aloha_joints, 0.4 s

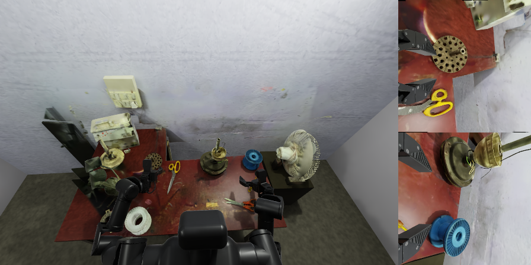R joints 5 -14 -22 -138 11 73 49, 478 -348 121, 78 21 -59, 26 -97 0, 108. L joints -16 39 -3 -116 76 69 44, 549 281 95, 71 0 -71, -4 -100 -4, 54. Camera -41 23 1160, 66 -4 -75, -4 -100 3
[-0.275, 0.676, -0.044, -2.020, 1.330, 1.199, 0.775, 0.50, 0.090, -0.248, -0.376, -2.415, 0.194, 1.279, 0.847, 1.00]

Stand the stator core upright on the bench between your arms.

[-0.336, 0.682, -0.058, -1.934, 1.294, 1.191, 0.739, 0.50, 0.090, -0.248, -0.376, -2.415, 0.194, 1.279, 0.847, 1.00]
